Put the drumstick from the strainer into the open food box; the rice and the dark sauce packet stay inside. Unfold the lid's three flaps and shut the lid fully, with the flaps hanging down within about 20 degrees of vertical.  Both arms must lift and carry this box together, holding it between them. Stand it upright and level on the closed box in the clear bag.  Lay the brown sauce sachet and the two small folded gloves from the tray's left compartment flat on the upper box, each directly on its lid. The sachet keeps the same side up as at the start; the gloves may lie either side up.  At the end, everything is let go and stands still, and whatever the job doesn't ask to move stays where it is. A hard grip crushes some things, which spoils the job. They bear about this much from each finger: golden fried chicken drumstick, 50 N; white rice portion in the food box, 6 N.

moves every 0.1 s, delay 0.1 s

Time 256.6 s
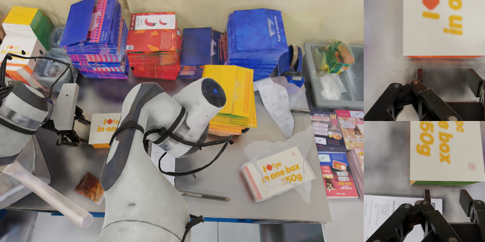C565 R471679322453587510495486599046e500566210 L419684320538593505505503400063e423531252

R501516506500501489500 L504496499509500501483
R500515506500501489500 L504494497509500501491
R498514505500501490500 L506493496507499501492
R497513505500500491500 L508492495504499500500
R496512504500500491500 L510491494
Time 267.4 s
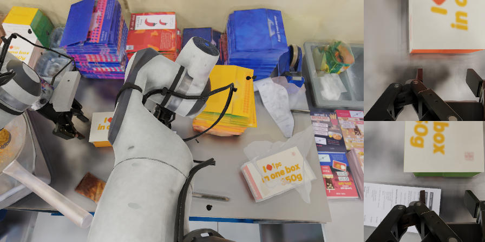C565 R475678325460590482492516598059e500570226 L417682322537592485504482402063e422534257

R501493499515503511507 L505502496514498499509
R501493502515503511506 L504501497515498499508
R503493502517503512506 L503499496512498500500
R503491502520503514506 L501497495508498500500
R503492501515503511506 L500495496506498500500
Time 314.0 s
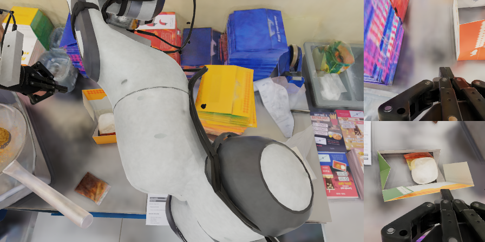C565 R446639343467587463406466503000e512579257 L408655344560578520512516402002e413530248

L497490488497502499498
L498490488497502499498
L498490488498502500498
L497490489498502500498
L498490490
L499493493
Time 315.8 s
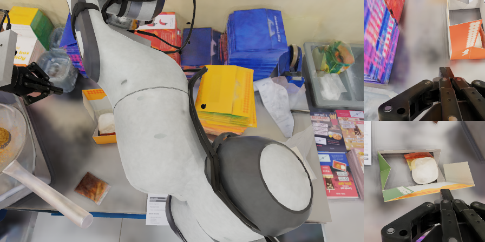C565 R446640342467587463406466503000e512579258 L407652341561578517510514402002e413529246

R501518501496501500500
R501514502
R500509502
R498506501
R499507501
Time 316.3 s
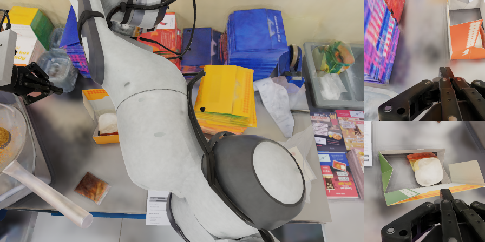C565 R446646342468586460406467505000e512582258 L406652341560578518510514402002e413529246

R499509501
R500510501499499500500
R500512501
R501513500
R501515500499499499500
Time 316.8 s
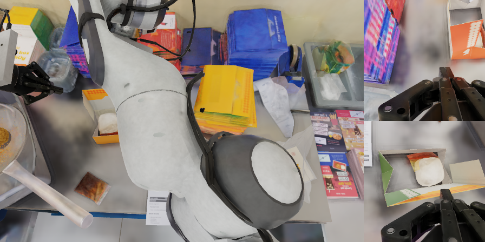C565 R446647342468586460406467505000e511582258 L407652341560578518510515402002e413529246

R501515500
R501515500
R501515500
R501515500
R501515500
R501515500
R501515500
R501515500
R501515500
R501515500
R502518500
R502521500
R503525500499499498500
R504528499499499497500
R504530499499499497500
R505533499499498496500
R505534499499498496500
R506537499499498496500
R506539498499498495500
R506540498499498495500
R506540498499498495500
R506540498499498495500
R506540498499498495500
R506540498499498495500
R506540498499498495500
R506540498499498495500
R506540498499498495500
R506540498499498495500
R506540498499498495500
R506540498499498495500
R507543498499498495500
R507546498499498494500
R508550498499498494500
R509553498499498493500
R509556497499498493500
R510559497499497492500
R510560497499497492500
R511563497499497492500
R511565497499497491500
R511566497499497491500
R511566497499497491500
R511566496499497491500
R511566496499497491500
R511566496499497491500
R511566496499497491500
R511566496499497491500
R511566496499497491500
R511566496499497491500
R511566496499497491500
R511566496499497491500
R510559497499498492500
R508551497499498494500
R507544498499498495500
R506537498499498496500
R504530499499499497500
R503522499
R501515499499499499500
R500508500499499500500
R499505500
R499502500
R498498501499500501500
R498495501
R499491493
R501487484
R499494479507500501500
R499501474514500502500
R498510473521499503500
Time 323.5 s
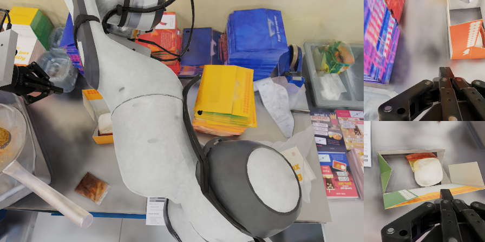C565 R445646341468587464406467504000e509581254 L407652341560578518510515402002e413529246

R501518470524499503500
R505524471526499502500
R509527474526500502500
R510528481526500503500
R511528488526500504500
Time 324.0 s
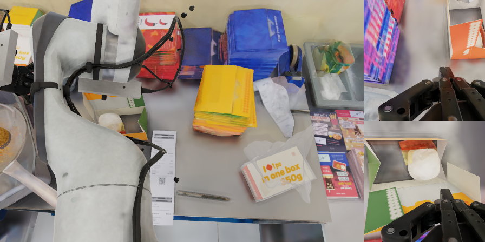C565 R439651334466594494406466492000e497578225 L407652341560578518510515402002e413529246

R512530495526500503500
R512531500527500502500
R511533502528500500500
R509535502528500499500
R508532504522500498500
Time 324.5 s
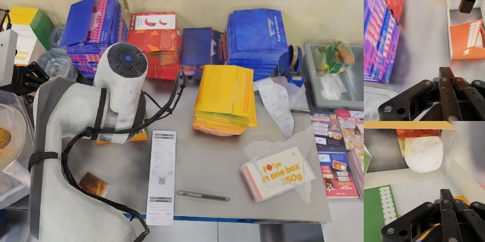C565 R438657333459588526409464481000e494583203 L407652341560578518510515402002e413529246

R507527506515499496500
R506521511508499496500
R505516514503499496500
R503514515500499497500
R501514515497498497500
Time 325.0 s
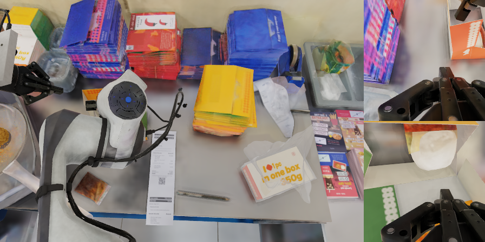C565 R438662335461583540408468477000e493591197 L407652341560578518510515402002e413529246

R500515515494498497500e496501527
R500518513491498496500e496499531
R501520511488498495500
R501521509486498494500
R501521507484498494500
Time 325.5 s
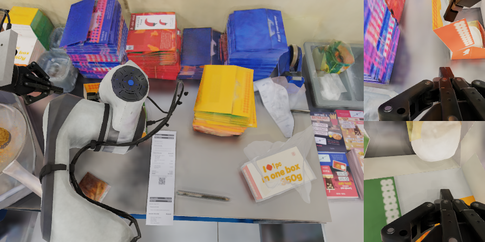C565 R438663341460584536409466478000e492591204 L407652341560578518510515402002e413529246

R501521505482499494500
R501520503483499495500
R500518502484499495500
R500516499486499496500
R500515497487499496500
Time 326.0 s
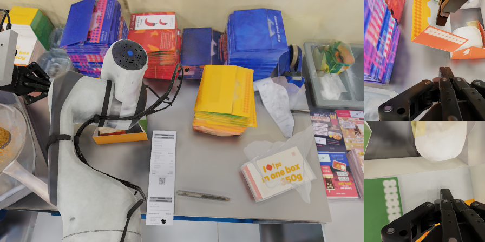C565 R438667345462590523408466482000e492591215 L407652341560578518510515402002e413529246

R503499492490499496500
R507483488492499497500
R514471484494499497500 L512499509498499508520
R521465481494499497500 L523497518497498516520
R522476481494500497500 L524496516496498515519
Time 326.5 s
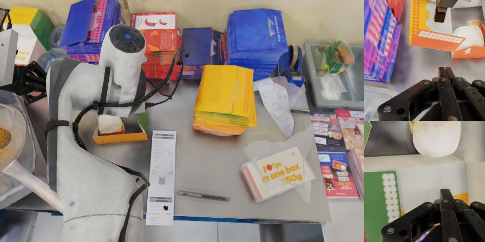C565 R438662346463591518408466484000e493588219 L407652343558579519511515402011e413528246

R534485478494502497514 L533492517495498519527
R544493476493504496514 L533488517495498521523
R541500477494503495512 L524488511496497518521
R545501476494503495512 L524489511496497518529
R548500475494503495511 L521493509496497519522
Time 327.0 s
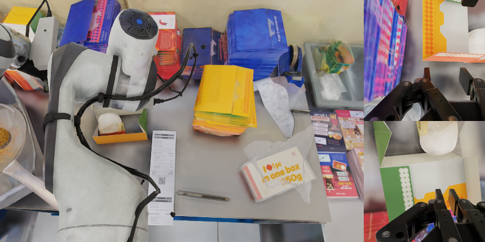C565 R447653343464592518407465488015e494582215 L418652351538591516510513401046e419528245

R547501476494502495511 L517495507496497518521
R551500475494502495512 L519500507498498516508
R553499474494502495512 L519506507499498513500
R549500474494501496511 L514508505499498511500
R550500473493501496512 L512517503498498511500
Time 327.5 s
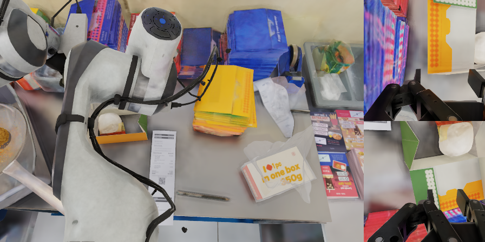C565 R461650340468593519405468495038e495578209 L425653353520597514509513401068e423528245

R549501473493501496512 L510521503498498511500
R547502474493501496511 L510523503498498510500
R536505476494500496500 L507517503499499508500
R531506477494499497512 L506514502500499507500
R527507477494499496512 L504510502500499507500
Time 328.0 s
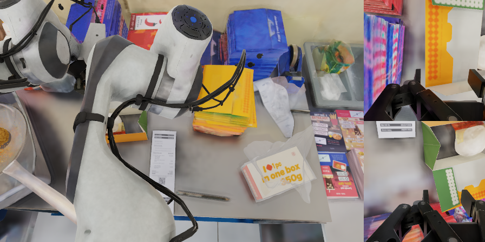C565 R474646337469593520405469500051e497575205 L429660354511599513509512401068e426530249

R527507478494499496511 L504508502500499507500
R525507479494499496500 L505507501500499506500
R523508479494498497500 L504506502500499505500
R521508480493498497500 L503505501500499505500
R520509480493498497500 L502505501500499505500
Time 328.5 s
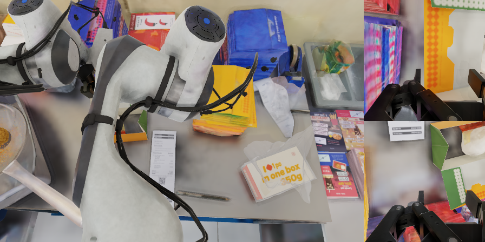C565 R480645336471593520405470503062e497573203 L431664354507599513509512401068e428531251

R519508480493498497500 L502504502500499505500
R519508480494497497500 L502504502500499505500
R516508481494497497500 L501503502500499505500
R513509481494497497500 L500501502500499505500
R511510481494497497500 L500500502500499504500
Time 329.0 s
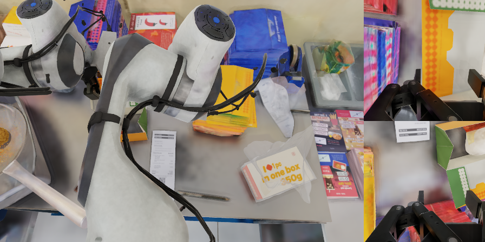C565 R483644335471594520405470505062e497573202 L432666353505599512509512401068e429532252

R510511482494497497500 L499498503501499504500
R509511482494496497500 L498498503501499503500
R509511483494496497500 L498498503501499503500
R507509486495497498500 L499498502
R504506490497498499500
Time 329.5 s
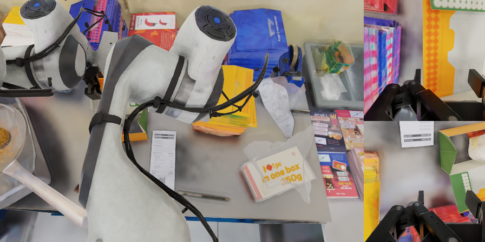C565 R485646332473595517404472504062e498572202 L432666354503599513510512401068e429532252

R502504495
R500502498
hold
R500500502
R500500503
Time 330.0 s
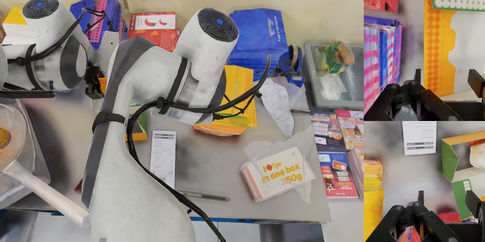C565 R485647329472595513404472503062e499569202 L432665354502599513510513401068e430532252

R500500503
R500500503
R500500503
R500500503
R500500503
R500500502
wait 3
L500503502
L500506504
L499509506
L499511507
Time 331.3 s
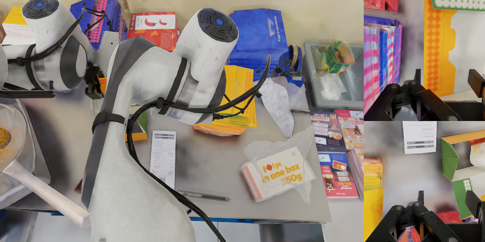C565 R485647330473595514404472503062e499569202 L431666354502599513510513401068e430532252

L499511508
L500510507
L501509507
L501508506
L501507505
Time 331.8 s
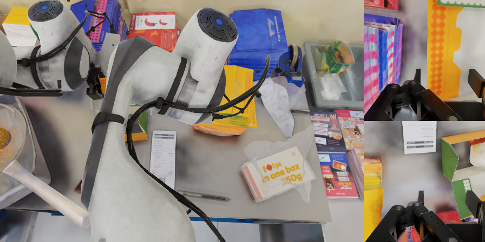C565 R485647330472595514404472503062e499569202 L431669355500599513510513401068e431533255

L502507505
L502507505
L502507505
L502506506
L503505506
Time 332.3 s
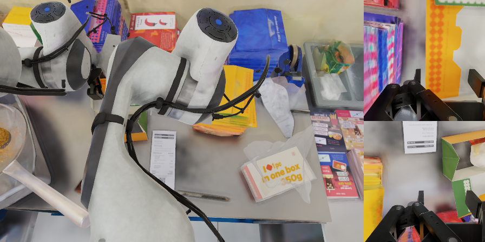C565 R485647330473595514404472503062e499570202 L430670356500599513509513401068e431534256

L503503507
L503502507
L503502507
L503502507
L503502507
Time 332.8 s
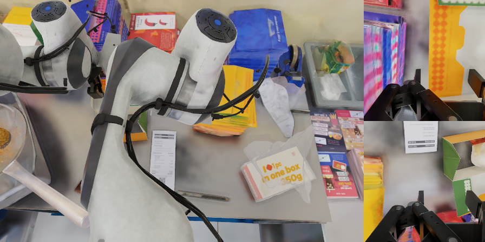C565 R486647330473595514404473503062e499570202 L430670357499599513510513401068e432535257

L503502506
L503502506
L503502506499500497500
L504503504499500497500
L504503503498500497500
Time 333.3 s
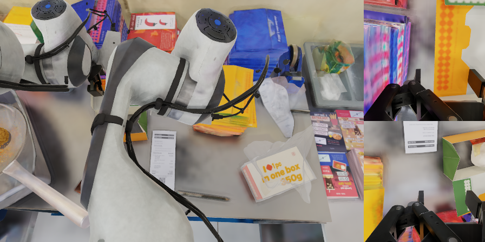C565 R486647330473595514404473503062e499570202 L430670359499599514510514401068e432535257

L504503501498500497500
L504503501498500497500
L504503500498500497500
L504503501498500497500
L503503501
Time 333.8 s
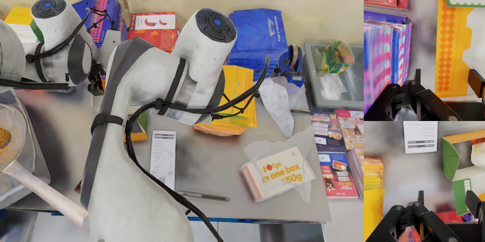C565 R486647330473595514404473503062e499570202 L430670360500599513510513401068e432536258

L502502501
hold
hold
hold
hold
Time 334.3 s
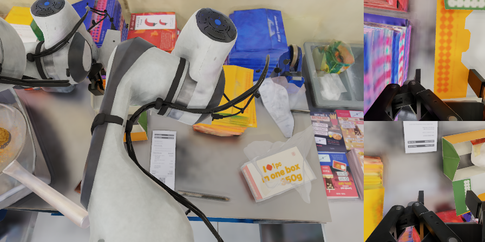C565 R486647330473595514404473503062e499570202 L431670360502599512510512401068e431536259

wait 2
L500500501
L500499501
L500498501
L500497501
L500496501
L500495501
L499494501
L499492501501500501500
L499491501
L499489501502500501500
L499488501
L499486501
L499484501
L499485500
L499485499
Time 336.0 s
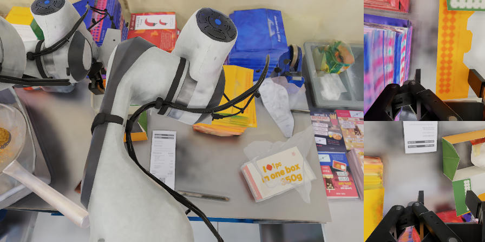C565 R486647330473595514404473503062e499570202 L431670360502599512510512401068e431536259

L499486499
L499486499
L499486499
L499486499
L498487498
L497491496
L497496495
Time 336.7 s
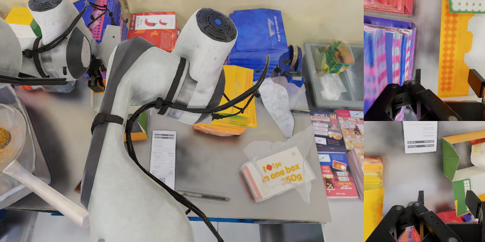C565 R486647330473595514404472503062e499570202 L432667361502599514510513401068e431535257

L497501494
L499504494
L500505495
L500504496
L500502499
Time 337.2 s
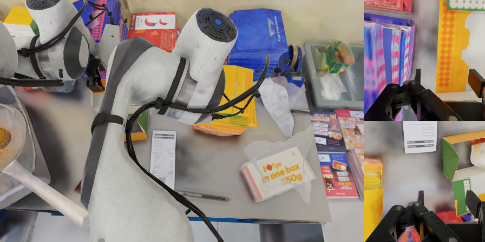C565 R485647330473595514404472503062e499570202 L431666360501599513510513401068e431534256

hold
hold
hold
hold
hold
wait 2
